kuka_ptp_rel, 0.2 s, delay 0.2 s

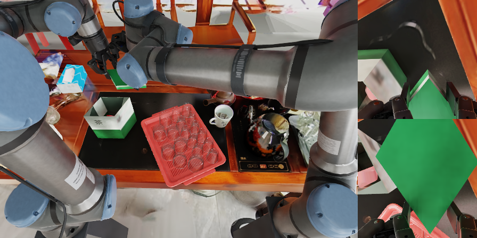R joints -28 -114 -83 -62 91 -4, 441 164 194, 7 16 -98, 91 -42 0, 48. L joints -81 -93 -105 -78 81 -57, 488 279 201, -8 -16 -98, 91 -43 0, 49. Camera -113 -4 753, 57 2 -82, 3 -100 -1

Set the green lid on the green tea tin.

R: PTP_REL {A1 2.45, A2 0.09, A3 0.19, A4 -0.46, A5 0.46, A6 -2.33}
R: GRIP(48.3)
L: PTP_REL {A1 4.23, A2 6.38, A3 -4.93, A4 -1.38, A5 0.02, A6 -0.30}
L: GRIP(48.1)
